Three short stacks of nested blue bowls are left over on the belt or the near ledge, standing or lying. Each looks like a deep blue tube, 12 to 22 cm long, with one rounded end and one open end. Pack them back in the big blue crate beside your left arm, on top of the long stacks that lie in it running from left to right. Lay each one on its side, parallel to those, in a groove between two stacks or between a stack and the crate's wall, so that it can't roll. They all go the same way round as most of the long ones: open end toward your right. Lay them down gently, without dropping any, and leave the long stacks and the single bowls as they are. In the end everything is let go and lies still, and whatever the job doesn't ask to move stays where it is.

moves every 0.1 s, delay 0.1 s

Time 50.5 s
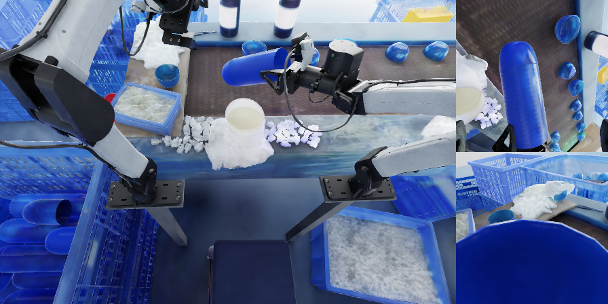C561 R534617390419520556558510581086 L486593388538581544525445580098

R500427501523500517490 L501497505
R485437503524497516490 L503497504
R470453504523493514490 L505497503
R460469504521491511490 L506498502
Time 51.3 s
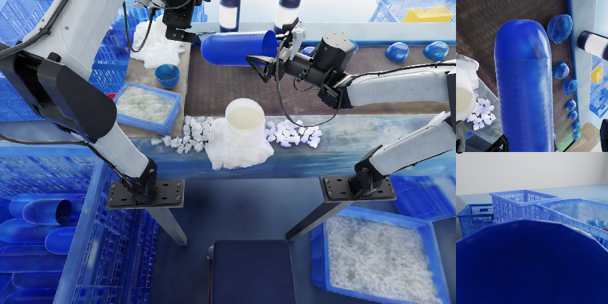C561 R521604391412498548548498588086 L488591391538580547524443579098

R479478500515495508490 L501501498
R483481499513495508490 L501501498
R487484500511496507490 L501502498
R489486500510497507490 L500501498
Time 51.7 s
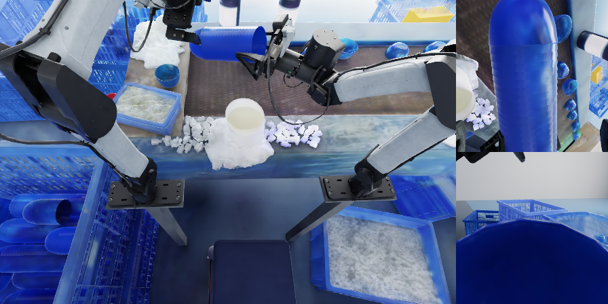C561 R515601392410492543543493590086 L488591391539580547524443578098

R490488500509498506490 L500501498
R492489500508498506490 L499502499
R492489500508498506490 L500501499
R493490501508498506490 L499501499
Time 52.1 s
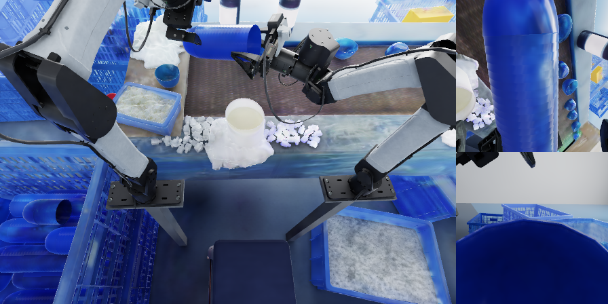C561 R511601392409490540541490591086 L488591391539580546524443578098

R495490500507499505490 L499501499
R497491499507499505490
R499491499506499505490
R499491500506500505490
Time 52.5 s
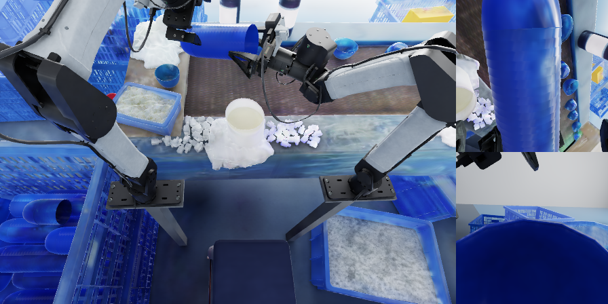C561 R510600392408489538539489591086 L488591390538580546524443579098

R500492500506500505490
R500492500505500505490
R500492500505500504490
R501492499504500504490
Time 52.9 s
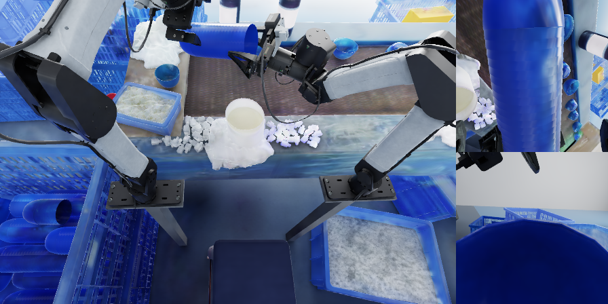C561 R510600392408487538539488591086 L488591390538580546524443579098

R501491499504500504490
R501492499503500503490
R501496499
hold
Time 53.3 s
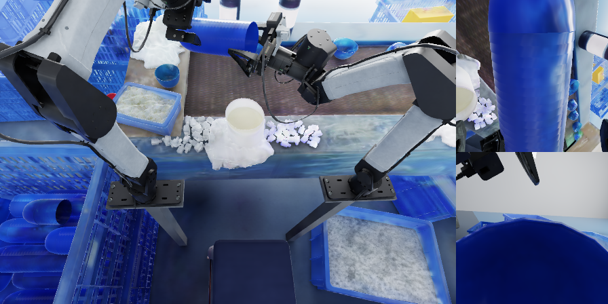C561 R510598392409482537540486591086 L488591390538580546524443579098

R500502500
R500503500
R500503500
R500504501
R500504500 L505509506500501500500
R500503500 L509518512
R500503501 L513527518
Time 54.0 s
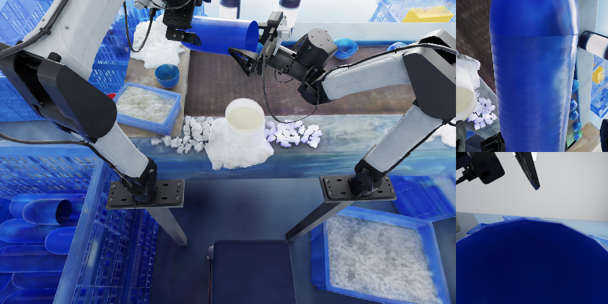C561 R510597392409481537540485591086 L488592391538580546524443579098

R500503501 L515532521
R500503500 L515528520
R500503500 L513521518503500499500
R500503500 L511515516503500499500
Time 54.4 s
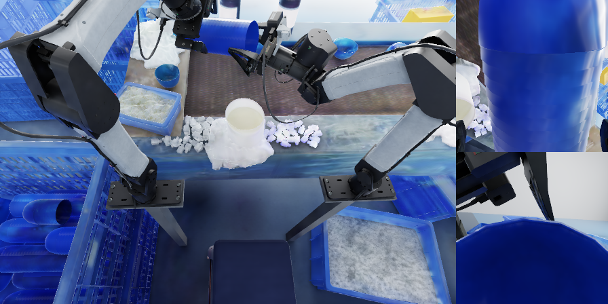C561 R510598392409482537540485591086 L492601395538582543525446580098

R500502500 L508511513503500499500
L506511511
L505512508
L505513507
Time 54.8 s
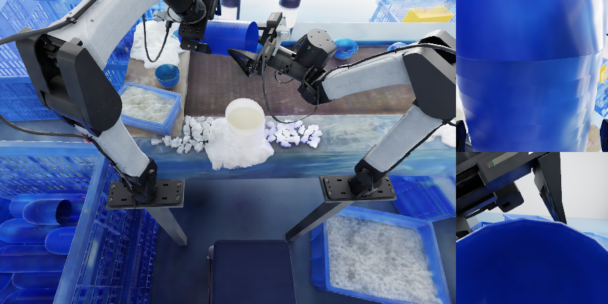C561 R510598392409483537539486591086 L494603398539580545525444579098

L506513507
L505514507
L505513507
L503511506
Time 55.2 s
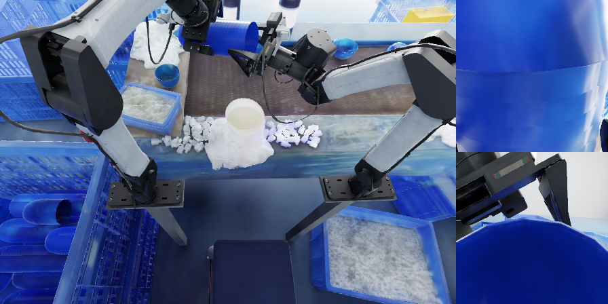C561 R510598392409483537539486591086 L495606400540580545525443579098

L502508504
L501507502
L501507502
L501507501
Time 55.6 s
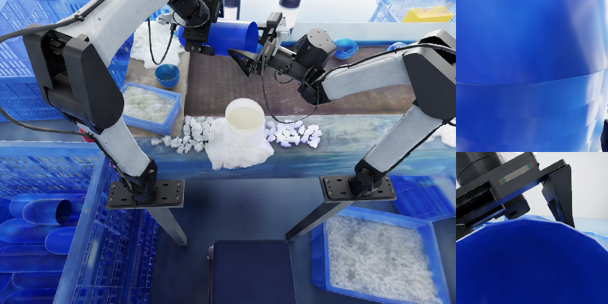C561 R510598392409483537539486591086 L496606400540580545525443578098

L501507501
L500506501
L500503501
hold
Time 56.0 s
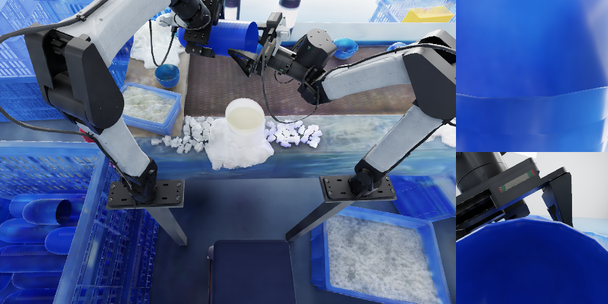C561 R510598392409483537539486591086 L496608400539580545525444579098

hold
hold
hold
hold
L500500500500500500475
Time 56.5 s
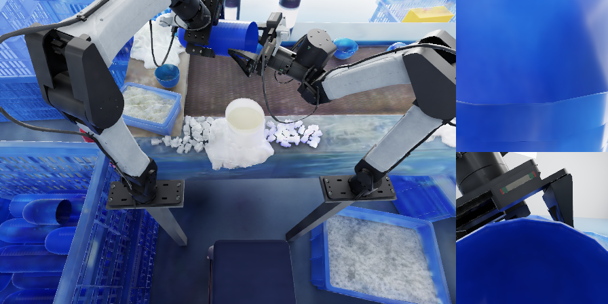C561 R510598392409483537539486591086 L496608401539580546525443578098

L500500500500500500475
L500499500500500500486
L500498500501500500487
L500499500500500500487
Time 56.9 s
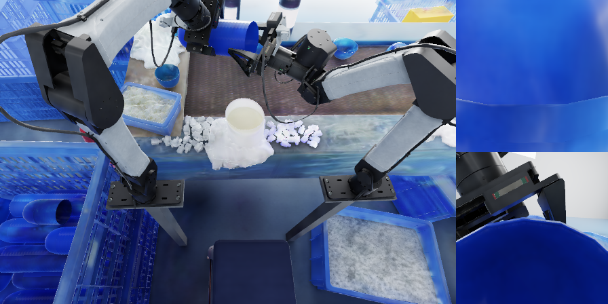C561 R510598392409483537540486591086 L496608401539580545525444579086

L500499500500500500487
R500500500500500500514
R500500500500500500512
R500501500500500500510
R497517503495500495500 L501493503503500498490
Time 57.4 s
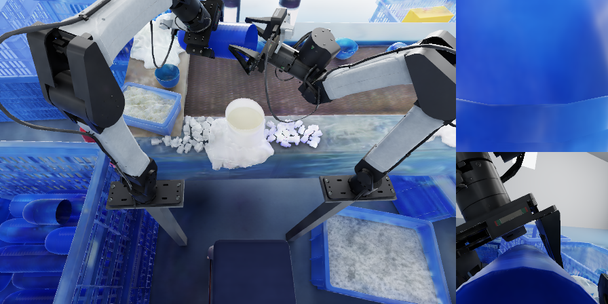C561 R511592391410475536541482590097 L495611400537582543526447581086

R494528506491500492500 L503487504505501497490
R494530507491500491500 L503487504505501497490
R494529507491500491500 L503487504505501497490
R495527506492500492500 L502487504505500497490
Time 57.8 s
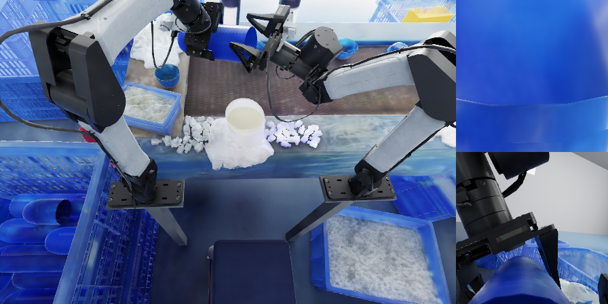C561 R511592390410474536541482590097 L495612400537583542526448581086

R509526499493500494500 L488486508505500498490
R523522493495500496500 L474485512504500498490
R536515485497500497500 L462488507502500499490
R545500480 L455490500501500500490
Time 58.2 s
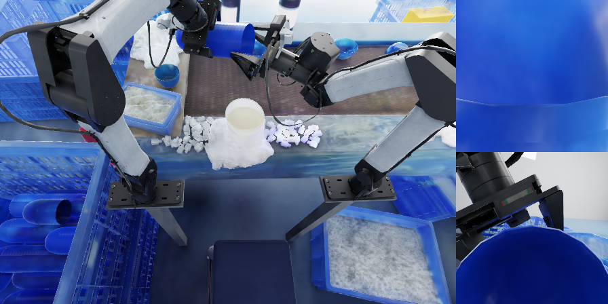C561 R512599391409482537540485591097 L494611401538582543525446580086

R546486477502498502500 L456493491500501501490
R539485478501497502500 L461499479498503501490
R530490481499497501500 L463507473495503501490
R524495484497497499500 L464515469493503502490
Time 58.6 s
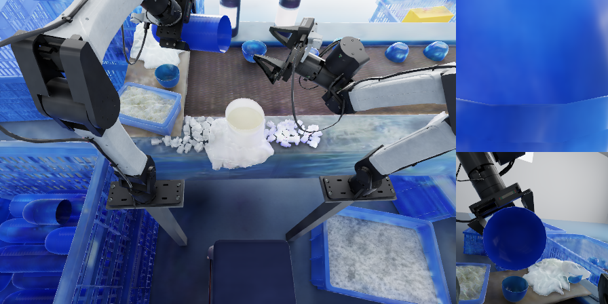C561 R527595385410480539542483589097 L476608404534581548521443580086

R516501488496497499500 L464519469492502502490
R509506492496497498500 L465519469492502502490
R503510495495497498500 L465517469492502501490
R502511497495498498500 L466516469492503501490
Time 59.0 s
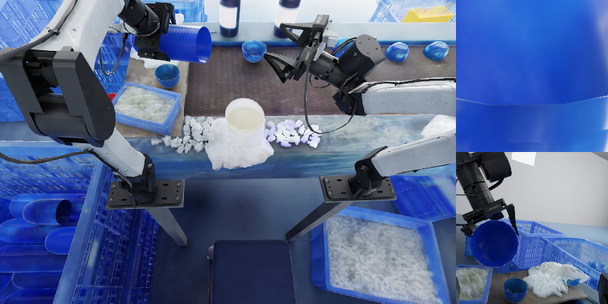C561 R531592382409479537541482590097 L463612397530584545520448583086

R503509497496499499500 L466517469492503500490
R504507497497499499500 L468518468492503500490
R503505497 L469518467492503499490
R502501498 L471518467492503499490
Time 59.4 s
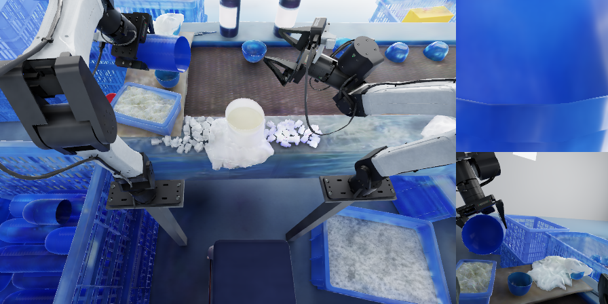C561 R532595382409482537540485590097 L448616391526586543519451585086

R501499498 L471517467492504499490
L472518467491504498490
L473518467491504497490
L474519467491504497490
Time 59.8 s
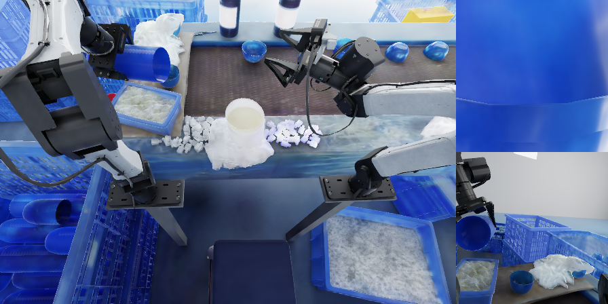C561 R532595382409483536539485591097 L434619385521589541518455587086

L476521467491504496490
L477522468490503495490
L477523469490503494490
L477525469489503494490
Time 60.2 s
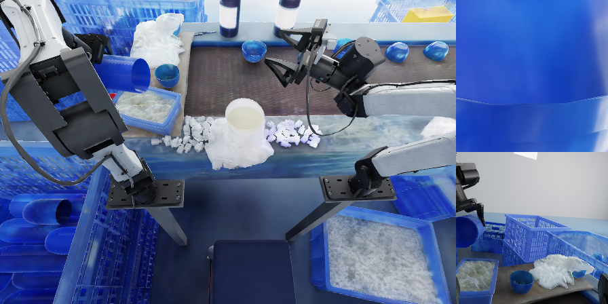C561 R532595382409483536539485591097 L421622378516590539518458589086

L478525468490503493490
L479524467490503493490
L480524465490503493490
L481524465490502493490
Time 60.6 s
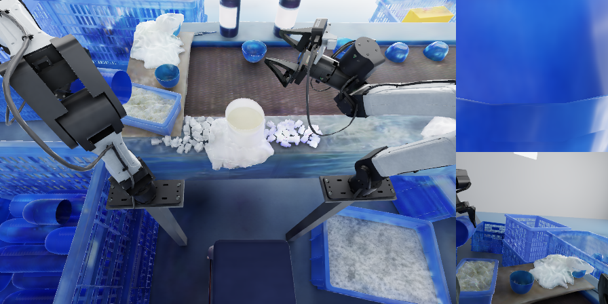C561 R532595382409483536539485591097 L408626371513592536517462591086

L481524464490502493490
L482523463490502493490
L483523463490502493490
L483522464491502493490
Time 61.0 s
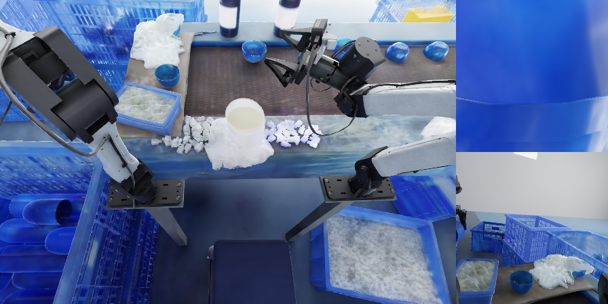C561 R532595382409483537539485591097 L396631362511594532515467593086

L484521464492501493490
L483519464492501494490
L482518464493501494490
L483517464493501494490
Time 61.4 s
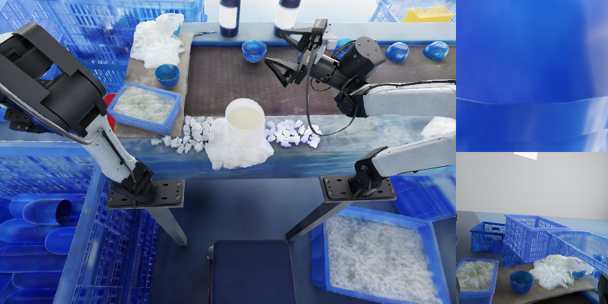C561 R532595382409482536539485591097 L387637352509596526513473595086

L483517464494501494490
L484517463494501494490
L485518463494500494490
L486518463494500494490
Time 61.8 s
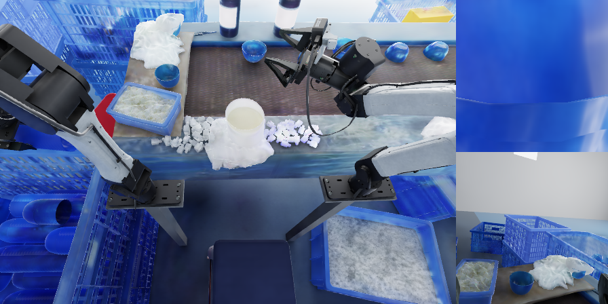C561 R532595381409482536539485591097 L376642342506597522511477597086

L487518464494500494490
L487518464495500494490
L486518464495500493490
L486518464495500493490
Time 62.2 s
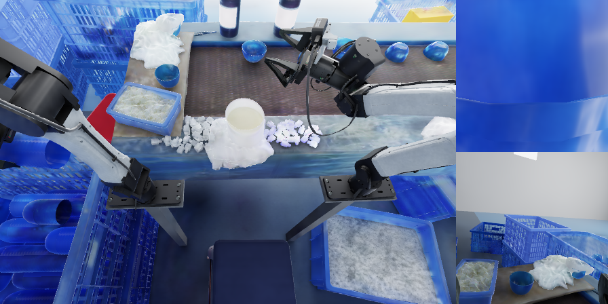C561 R532595381409482536539485591097 L367646331502598518509482598086

L486519465495500493490
L487521466496500493490
L488522466496500493490
L489524467496499493490
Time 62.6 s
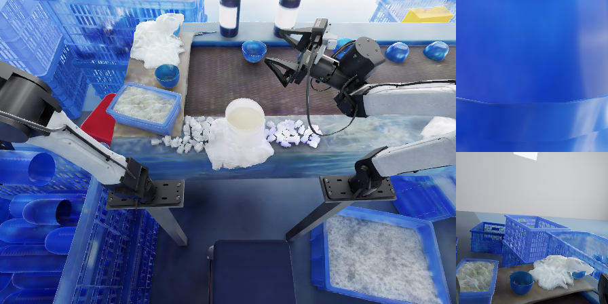C561 R532595381409482536539485591097 L357651320499599513507487599086

L489526468496499493490
L488527470497499493490
L488529471497499493490
L487530472497499493490
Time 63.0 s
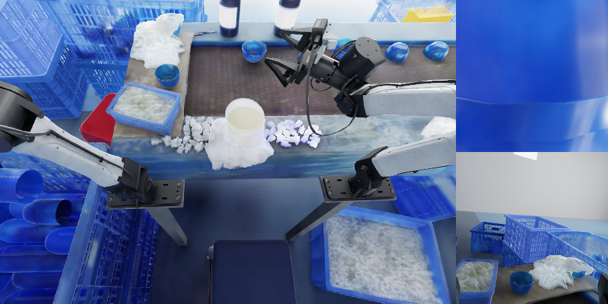C561 R532595381409482536539485591097 L348658311497600509505491599086

L488531472497499493490
L489533474497499493490
L490535475498499493490
L490537476498499493490
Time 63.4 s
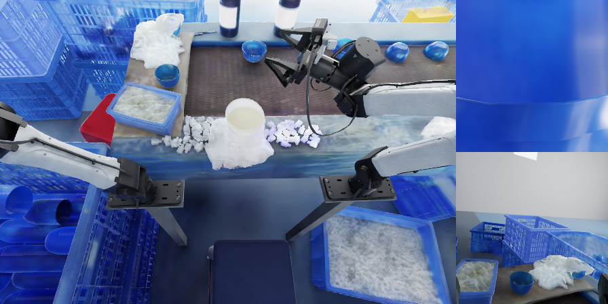C561 R532595381409482536539485591097 L339666302495600506503494600086

L490538477498499493490
L490539477498498493490
L491539478498498493490
L492540479498498493490
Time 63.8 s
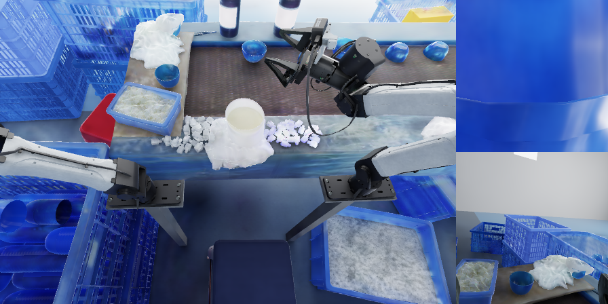C561 R532595381409482536539485591097 L330676296493600503502497600086

L494542479498498493490
L495543480498498493490
L500547484499499492490
L505550487499499492490
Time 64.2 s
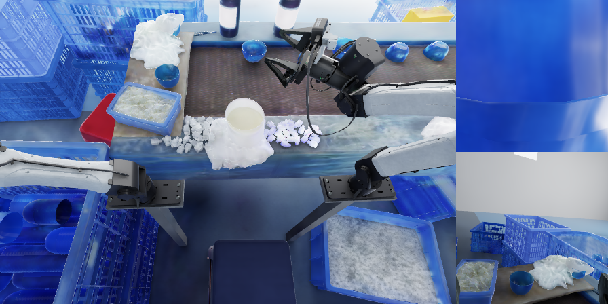C561 R532595381409482536539485591097 L322687290492600500500500600086

L509553490500499492490
L513554494500499492490
L514553496501500492490
L515548497501500493490
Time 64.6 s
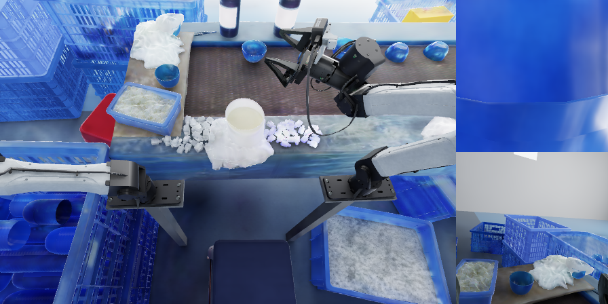C561 R532595381409482536539485591097 L320702288492600499499501600086

L514539497501500493490
L514533497501499493490
L514528497501499493490
L515526497501499493490
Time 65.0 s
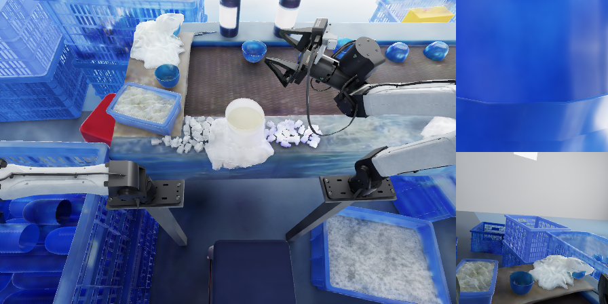C561 R532595381409482536539485591097 L320712288492600499500501600086

L518525498501499492490
L520524498501499492490
L520523498501499492490
L520522498501499491490
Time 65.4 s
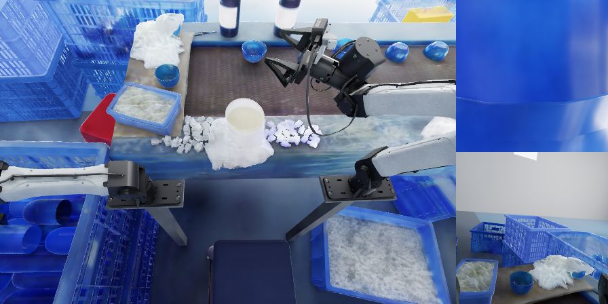C561 R532595381409482536539485591097 L319715288491600499500501600086

L521523499501499491490
L522523499501499491490
L523520499501499490490
L523517499502499491490
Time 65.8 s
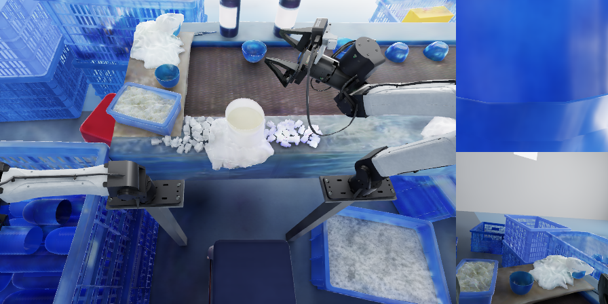C561 R532595381409482536539485591097 L318718287490600499500501600086

L523515499502499491490
L522514499502499491490
L523514499501499490490
L524514499501499490490
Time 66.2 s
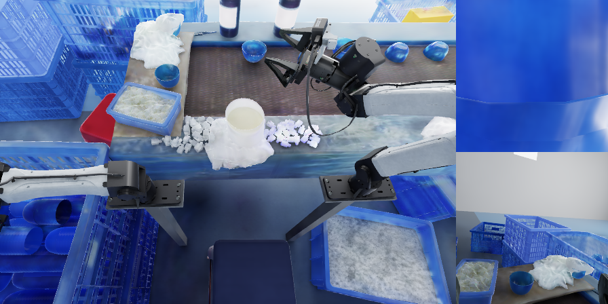C561 R532595381409482536539485591097 L318719287490599499500501600086

L523513499501499490490
L519509500501500492490
L514505500501500494490
L509503500501500496490
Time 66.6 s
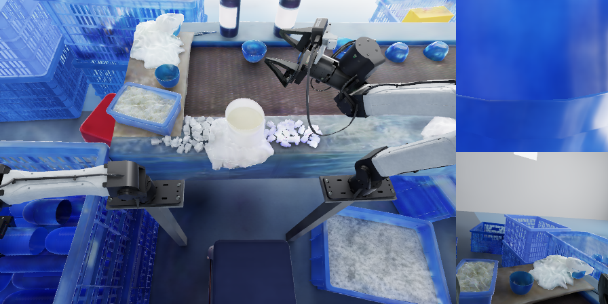C561 R532595382409482536539485591097 L322721287495600500499500600086

L508503500500500497490
L506503500
L506503500
L506503500
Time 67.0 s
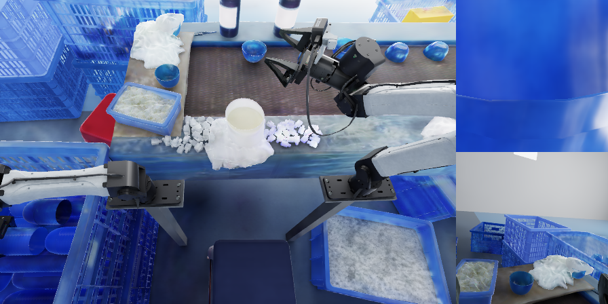C561 R532595382409482537539485591097 L322721287496600500500500600086

L505503500
L505503500
L505503500
L505503500
L505503500
L505503500
L505503500
L505503500
L505502500
L505502500
L505503500500500498514
L505502501500500498513
L504502500500500498511
L494499502
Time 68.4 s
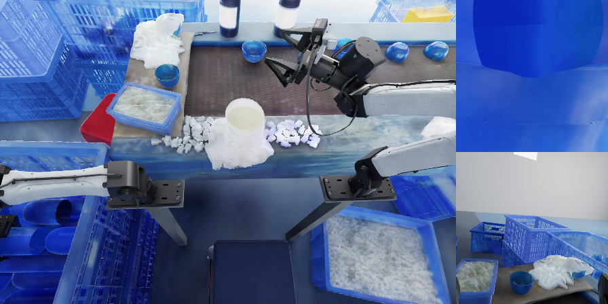C561 R532595382409482537539485591097 L326722286500600499499501600097

L489498504501500504500
L487498504501500505500
L488498504501500504500
L489498503501500504500
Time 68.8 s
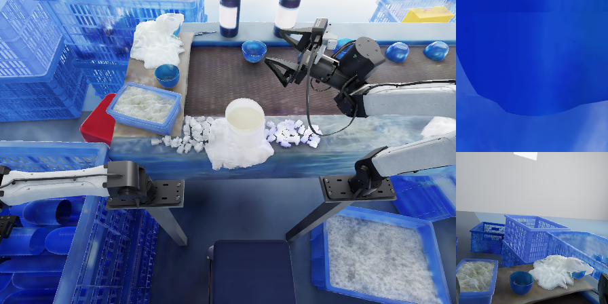C561 R532595382409482537539485591097 L327722286501600499499501600097

L491484502501500503500
L495470502
L493446502
L490423502
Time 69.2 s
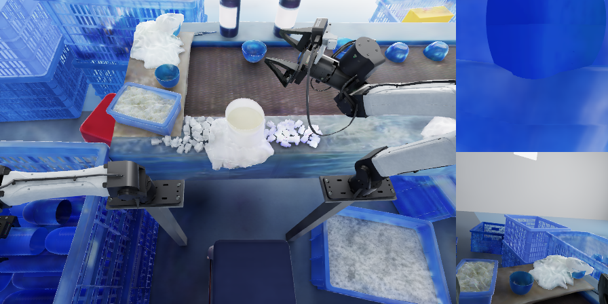C561 R532595382409482537539485591097 L325722286500600499499501600097

L488427501
L482418500500500504500
L482416501500500503500
L488428503
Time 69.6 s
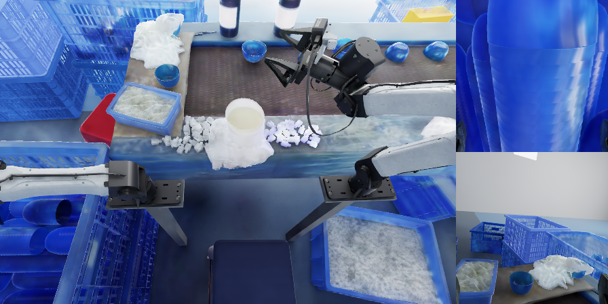C561 R532595382409482537539485591097 L321705285498600498499502600097

L494438505
L501456506
L504469506
L503476505
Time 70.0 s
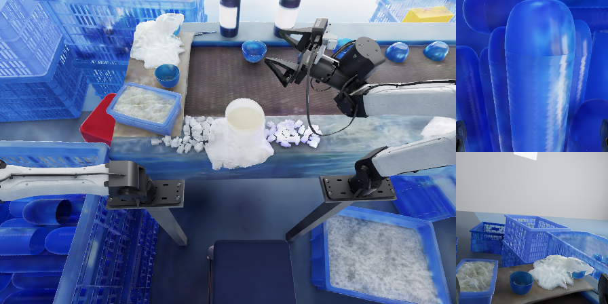C561 R532595382409482537539485591097 L318693285498600498499502600097

L499476503
L496476503
L495476503500500503500
L494477502500500504500
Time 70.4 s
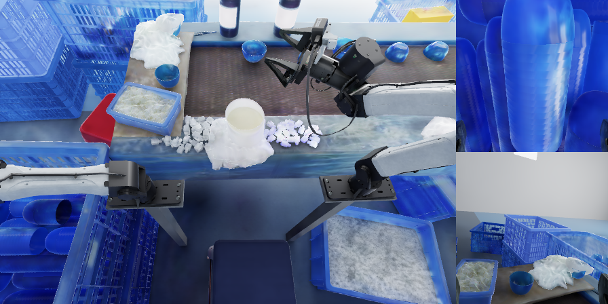C561 R532595382409482537539485591097 L320693285501600499499501600097

L494480502500500504500
L496488501
hold
L503507500
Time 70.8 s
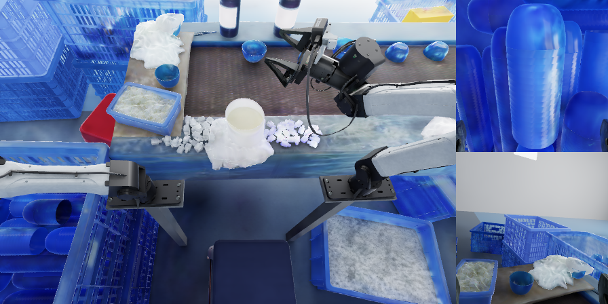C561 R532595382409482537539485591097 L317685286496600498499501600097

L504509501
L504509501
L504509500
L504509500
L504508500
L504508500
L503507500
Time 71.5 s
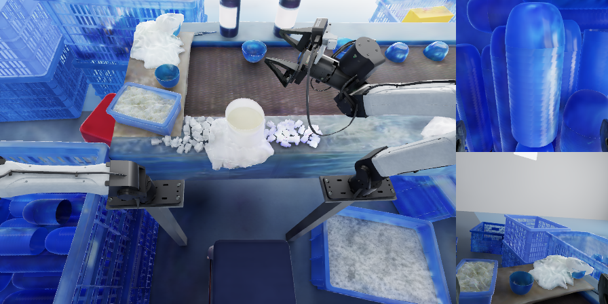C561 R532595382409482537539485591097 L318685286497600499499501600097

L502507500
L501506500
L501506500
L501505500
L501503500
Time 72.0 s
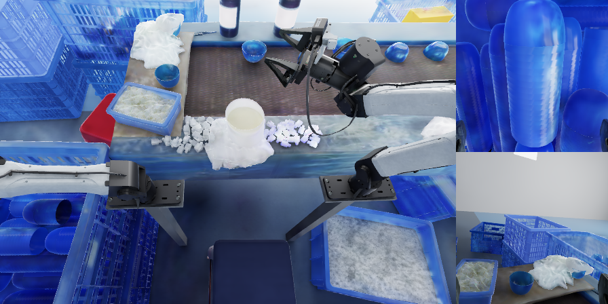C561 R532595382409482537539485591097 L319687286498600499499501600097

hold
hold
hold
hold
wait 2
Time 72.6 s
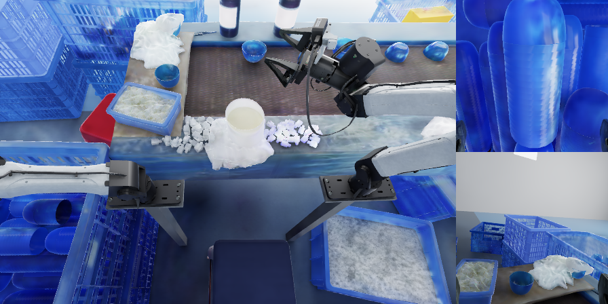C561 R532595382409482537539485591097 L319687286499600499499501600097

L499498499
L499498499
L499498500
L499498500
